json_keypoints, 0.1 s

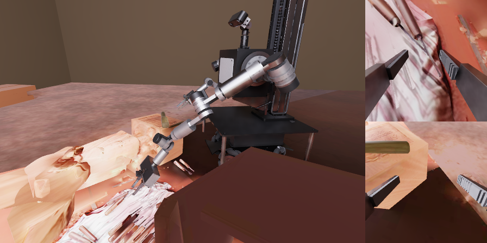R 317 -399 294, 79 0 -62, 0 -100 0, 92. L 607 204 21, 63 7 -77, 23 -97 9, 49. Camera 436 1045 702, -10 -93 -34, -99 10 0
{"right": {"points": [222.1, -399.1, 368.0, 316.8, -343.2, 294.3, 316.4, -455.2, 293.9]}, "left": {"points": [530.7, 195.3, 113.7, 614.4, 170.7, 24.4, 598.9, 237.3, 18.0]}}

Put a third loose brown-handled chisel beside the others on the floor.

{"right": {"points": [222.1, -399.0, 368.0, 316.8, -343.1, 294.3, 316.4, -455.1, 293.8]}, "left": {"points": [529.0, 195.1, 112.0, 612.1, 173.6, 22.5, 597.8, 234.2, 16.5]}}
